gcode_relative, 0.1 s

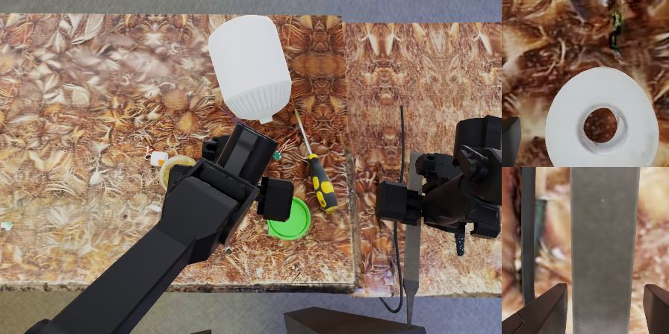R 240 -353 -9, 0 0 -100, -38 -93 0, 33. L 349 -44 39, 39 -14 -91, -35 -94 0, 73. Camera 172 -36 636, 33 -7 -94, -20 -98 0

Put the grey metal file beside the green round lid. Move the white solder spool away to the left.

T1 G91 G1 X0.2 Y0.1 Z-0.4 A-0.1 B0.3 C0.0 S0.0
T2 G91 G1 X0.6 Y-0.9 Z-3.3 A0.0 B0.0 C0.0 S38.5
